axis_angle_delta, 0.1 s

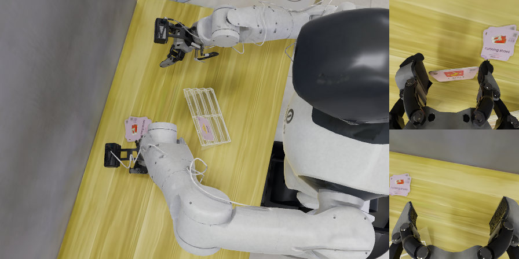R 506 -237 178, 78 15 -61, 17 -99 -3, 120. L 509 107 110, 37 7 -93, 19 -98 1, 79. Camera 294 298 1467, 4 -22 -97, -98 -19 0

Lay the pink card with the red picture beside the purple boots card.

right position: 0.0 0.0 0.0; rotation: 0.38 0.16 0.91 0.1
left position: 3.0 2.6 -3.8; rotation: 0.05 0.73 -0.68 2.8; gripper: 7.7
